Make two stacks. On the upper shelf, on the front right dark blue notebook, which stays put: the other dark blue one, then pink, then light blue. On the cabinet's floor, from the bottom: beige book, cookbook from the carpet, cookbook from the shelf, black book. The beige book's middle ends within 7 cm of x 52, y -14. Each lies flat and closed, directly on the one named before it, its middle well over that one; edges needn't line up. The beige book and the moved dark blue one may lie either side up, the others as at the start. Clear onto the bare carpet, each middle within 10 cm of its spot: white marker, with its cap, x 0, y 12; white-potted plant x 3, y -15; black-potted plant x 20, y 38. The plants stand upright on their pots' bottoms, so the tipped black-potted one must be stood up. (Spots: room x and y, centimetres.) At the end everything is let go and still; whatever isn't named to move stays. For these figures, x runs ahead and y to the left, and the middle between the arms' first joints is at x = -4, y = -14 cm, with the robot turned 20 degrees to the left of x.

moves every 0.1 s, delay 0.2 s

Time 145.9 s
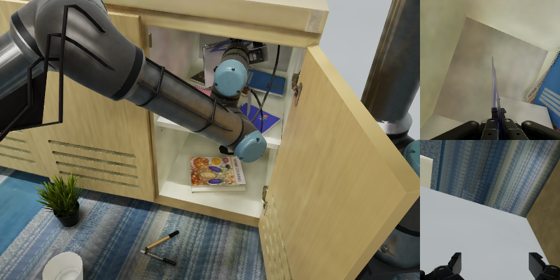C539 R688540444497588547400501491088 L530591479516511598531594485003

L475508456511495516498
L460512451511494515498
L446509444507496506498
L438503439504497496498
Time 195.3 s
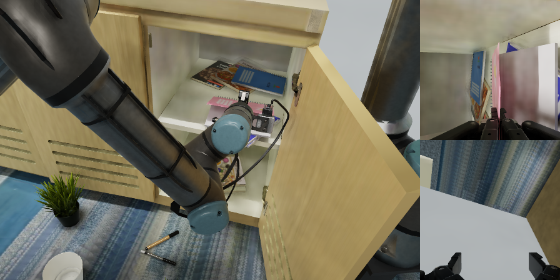C539 R688540444497588547400501491088 L531624435521538590492593463003

L500503501
hold
hold
hold
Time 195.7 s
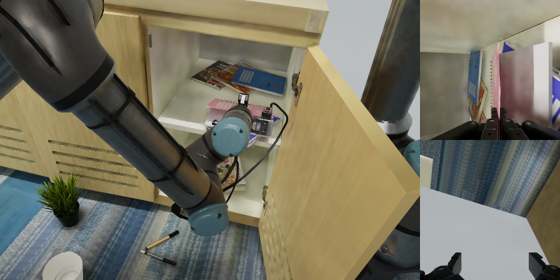C539 R688540444497588547400501491088 L531625436521538590492593463003

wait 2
L500500501499500500523
L500500500499500500523
L500500500499500500523
L500499500500500500523
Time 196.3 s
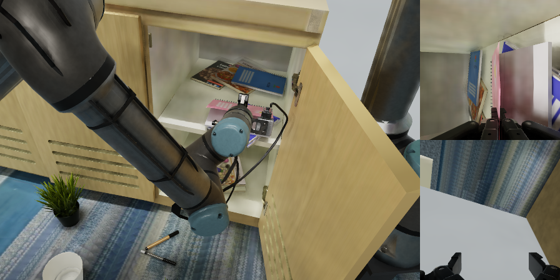C539 R688540444497588547400501491088 L531625436521538590492593463003

L500498500500500499516
L500498500
hold
hold
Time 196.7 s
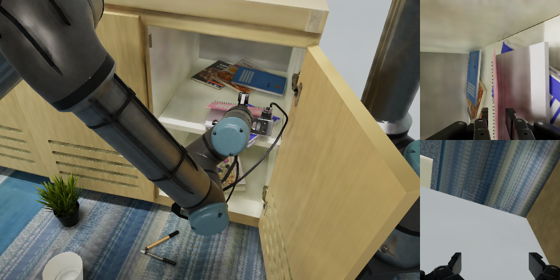C539 R688540444497588547400501491088 L531626436521538590492592463026

hold
hold
hold
hold
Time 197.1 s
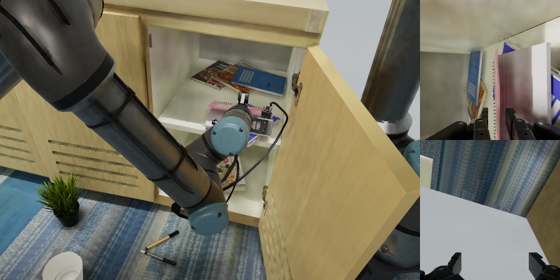C539 R688540444497588547400501491088 L531625436521538590492592463026

L498498492
L496496484
L494491473
L492486465
L493482467
L494479471499500501500
L497475484497500501500
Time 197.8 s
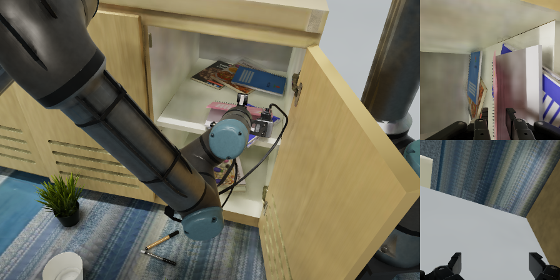C539 R688540444497588547400501491088 L529623431521538590493592463026

L499473496496500502500
L502477508495500502500
L504482516494500502500
L506493525493500502500
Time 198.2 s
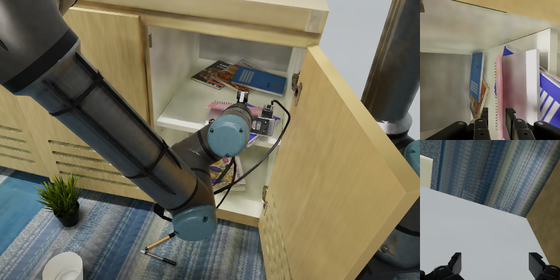C539 R688540444497588547400501491088 L528618426521540589492592461026

L507502531491500502500
L507511528491500502500
L506518523490500502500
L503528512489500503500
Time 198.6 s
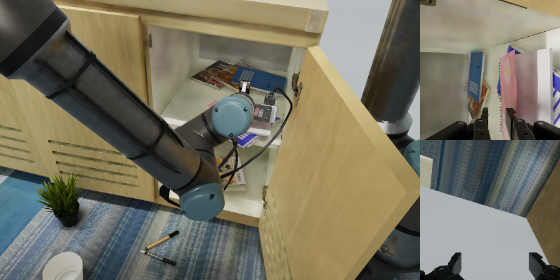C539 R688540444497588547400501491088 L530615431520545587490589456026

L501535503487500504500
L500539498487500504500
L499540495488500503500
L499535496490500503500
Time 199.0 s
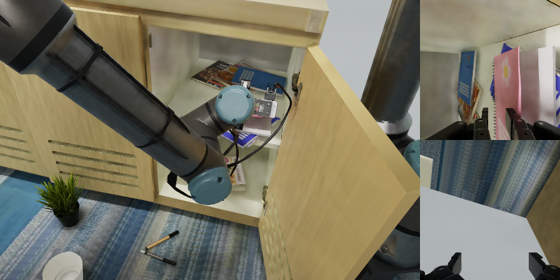C539 R688540444497588547400501491088 L530622435519555582488584447026

L500529496493500502500
L500520498495500501500
L500513499
L500508499
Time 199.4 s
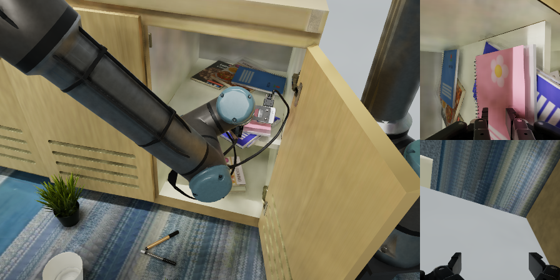C539 R688540444497588547400501491088 L530629434518561577487579441026

L500505500
L500504500
L500503500
hold
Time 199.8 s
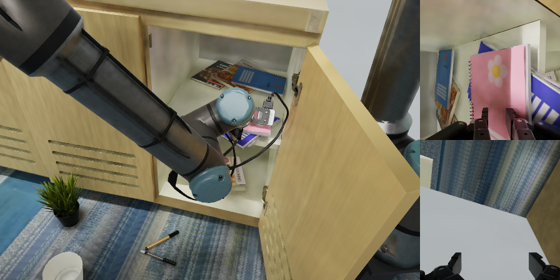C539 R688540444497588547400501491088 L530631434518562576487578439026

hold
hold
hold
hold
